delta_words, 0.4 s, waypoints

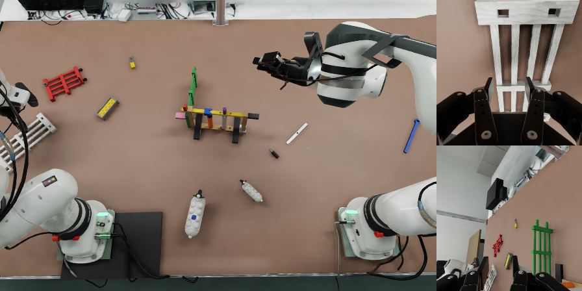R 129 688 528, -77 41 48, 49 87 4, 34. L -835 1005 446, -22 94 -25, 73 -1 -69, 48. Camera 1055, 0 94 34, 100 0 0

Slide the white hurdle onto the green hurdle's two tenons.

R left 5 down 3 away 5 tipnear 1 cw 1 open 1 L left 9 down 1 near 5 tipleft 1 close 1
